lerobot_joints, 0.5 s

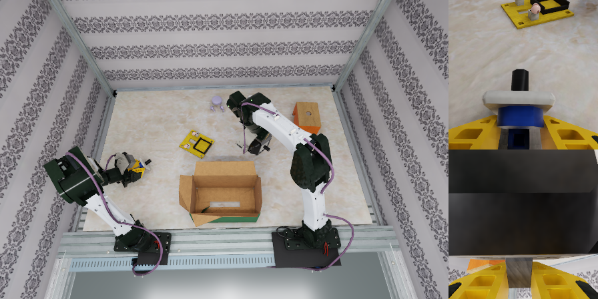R joints 33 118 108 -78 27 -102, 377 -143 153, 28 -35 -89, 71 71 -5, 15. L joints 42 110 48 -35 65 100, 294 356 37, 52 -73 -44, -82 -57 -2, 29. Camera -151 2 956, 49 0 -87, -2 -100 -1
{"right_j1.pos": 33.3, "right_j2.pos": 117.6, "right_j3.pos": 108.3, "right_j4.pos": -78.0, "right_j5.pos": 27.0, "right_j6.pos": -102.2, "right_grip.pos": 16, "left_j1.pos": 41.8, "left_j2.pos": 110.4, "left_j3.pos": 47.8, "left_j4.pos": -35.1, "left_j5.pos": 64.7, "left_j6.pos": 99.9, "left_grip.pos": 31}

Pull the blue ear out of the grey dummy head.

{"right_j1.pos": 33.3, "right_j2.pos": 117.6, "right_j3.pos": 108.3, "right_j4.pos": -78.0, "right_j5.pos": 27.0, "right_j6.pos": -102.2, "right_grip.pos": 0, "left_j1.pos": 42.0, "left_j2.pos": 110.4, "left_j3.pos": 47.8, "left_j4.pos": -36.9, "left_j5.pos": 64.1, "left_j6.pos": 100.2, "left_grip.pos": 1}
